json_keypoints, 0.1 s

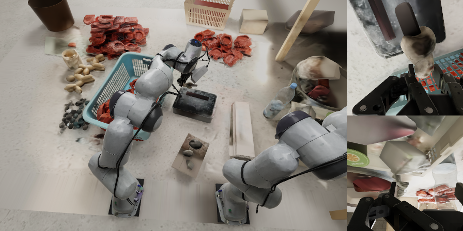R 375 -787 280, 69 3 -72, -5 100 -1, 88. L 634 7 252, 10 15 -98, -82 57 1, 33. Camera -199 13 1167, 53 4 -85, 6 -100 -1
{"right": {"points": [292.6, -791.0, 366.4, 378.3, -841.2, 280.0, 372.5, -732.9, 279.3]}, "left": {"points": [621.9, -10.9, 370.2, 611.7, 22.1, 252.2, 655.4, -8.5, 252.0]}}

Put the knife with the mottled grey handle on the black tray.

{"right": {"points": [292.6, -791.2, 366.1, 378.3, -841.3, 279.7, 372.4, -733.1, 279.1]}, "left": {"points": [599.2, -49.2, 303.5, 607.6, -24.0, 186.0, 623.7, -35.7, 186.3]}}
